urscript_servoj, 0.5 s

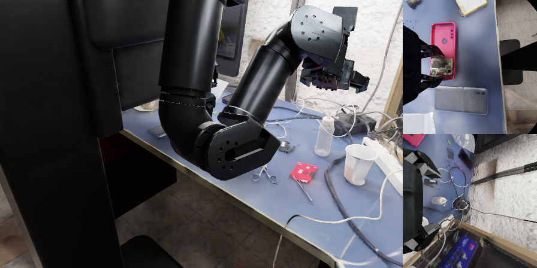R joints 23 -10 -24 -153 14 72 50, 354 -340 233, 78 18 -59, 25 -97 3, 107. L joints -88 11 -139 -114 -15 16 -46, 244 16 24, 0 -1 -100, 9 100 -1, 46. Camera -393 -602 516, 62 60 -51, 70 -72 0
servoj([0.3949, -0.1810, -0.4261, -2.6683, 0.2531, 1.2580, 0.8806]) # right
rq_move(0) # right
servoj([-1.5334, 0.1847, -2.4285, -1.9964, -0.2597, 0.2832, -0.8098]) # left
rq_move(145) # left

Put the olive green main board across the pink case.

servoj([-1.4636, 0.2328, -2.3845, -1.9660, -0.3342, 0.2559, -0.8623]) # left
rq_move(158) # left
